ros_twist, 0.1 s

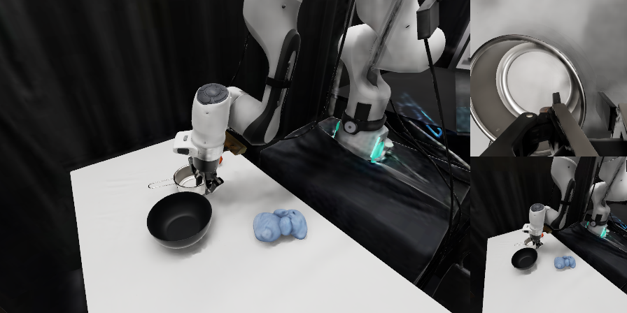R 514 -170 39, 5 -26 -96, -21 94 -26, 38. Camera 723 355 533, -44 -70 -56, -83 55 -3

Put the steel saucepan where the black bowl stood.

twist: {linear: {x: 0.003, y: 0.000, z: 0.004}, angular: {x: 0.00, y: 0.00, z: 0.00}}
gripper: {position: 0.038}
